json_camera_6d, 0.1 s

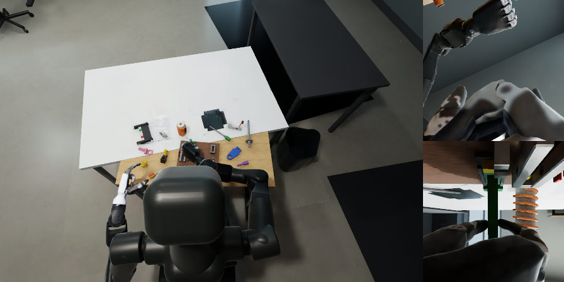R -117 15 1176, 8 -55 83, -100 -8 4, 11, tips -22 110 162, -23 143 179, -27 98 112, -46 102 113, -63 103 107. L -321 153 990, 90 -43 0, -43 -90 10, 73, tips 47 93 160, 49 186 161, 42 111 102, 62 113 95, 77 117 89. Camera 1125, 2 -47 -88
{"right": {"position": [-0.117, 0.015, 1.176], "rotation": [-0.043, 0.829, 0.558, -0.996, -0.078, 0.040], "gripper": 0.011, "thumb": [-0.022, 0.110, 0.162], "index": [-0.023, 0.143, 0.179], "middle": [-0.027, 0.098, 0.112], "ring": [-0.046, 0.102, 0.113], "little": [-0.063, 0.103, 0.107]}, "left": {"position": [-0.321, 0.153, 0.990], "rotation": [0.047, 0.091, 0.995, -0.432, -0.896, 0.102], "gripper": 0.073, "thumb": [0.047, 0.093, 0.160], "index": [0.049, 0.186, 0.161], "middle": [0.042, 0.111, 0.102], "ring": [0.062, 0.113, 0.095], "little": [0.077, 0.117, 0.089]}}

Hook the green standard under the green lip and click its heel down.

{"right": {"position": [-0.116, 0.022, 1.182], "rotation": [-0.037, 0.809, 0.587, -0.996, -0.077, 0.044], "gripper": 0.000, "thumb": [-0.021, 0.110, 0.162], "index": [-0.023, 0.143, 0.179], "middle": [-0.027, 0.098, 0.112], "ring": [-0.046, 0.102, 0.113], "little": [-0.063, 0.103, 0.107]}, "left": {"position": [-0.321, 0.153, 0.990], "rotation": [0.047, 0.091, 0.995, -0.432, -0.896, 0.102], "gripper": 0.073, "thumb": [0.047, 0.093, 0.160], "index": [0.049, 0.186, 0.161], "middle": [0.042, 0.111, 0.102], "ring": [0.062, 0.113, 0.095], "little": [0.077, 0.117, 0.089]}}
